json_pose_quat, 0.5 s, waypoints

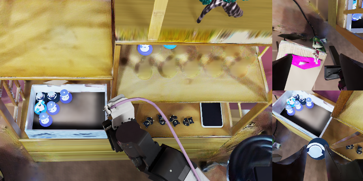R 209 -36 286, 76 44 -48, 51 -86 3, 32. L 280 391 308, 45 -4 -89, -3 -100 3, 87. Camera -110 -6 1166, 43 -10 -90, -3 -100 9
{"right": {"position": [0.209, -0.036, 0.286], "rotation": [0.123, -0.827, -0.236, -0.495], "gripper": 0.032}, "left": {"position": [0.280, 0.391, 0.308], "rotation": [0.016, 0.972, -0.010, 0.233], "gripper": 0.087}}

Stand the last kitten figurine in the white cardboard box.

{"right": {"position": [0.299, 0.080, 0.150], "rotation": [0.078, -0.854, -0.153, -0.491], "gripper": 0.014}, "left": {"rotation": [0.016, 0.972, -0.010, 0.234]}}
